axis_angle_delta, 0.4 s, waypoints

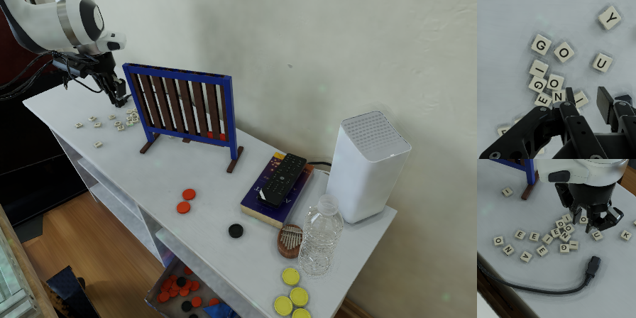R 465 283 61, 2 -1 -100, -15 99 -1, 30. Camera 181 -580 563, 49 54 -69, 71 -71 -5

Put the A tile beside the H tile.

position: 10.6 -3.4 -1.3; rotation: 0.03 0.11 0.99 8.4; gripper: 3.0
